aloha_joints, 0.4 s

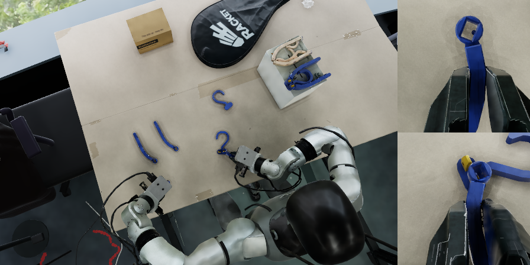R joints -60 -34 81 -35 86 23 -64, 210 51 27, 54 54 -64, 71 -70 0, 10. L joints -40 111 -75 9 -52 -16 -53, 188 312 39, 19 -40 -90, -90 -44 1, 10. Camera 172 190 942, 17 -7 -98, -36 -93 0
[-0.696, 1.936, -1.312, 0.162, -0.906, -0.280, -0.933, 0.12, -1.052, -0.596, 1.411, -0.611, 1.509, 0.401, -1.122, 0.13]

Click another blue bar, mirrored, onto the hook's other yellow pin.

[-0.696, 1.936, -1.312, 0.162, -0.906, -0.280, -0.934, 0.00, -1.015, -0.596, 1.444, -0.573, 1.444, 0.381, -1.071, 0.00]
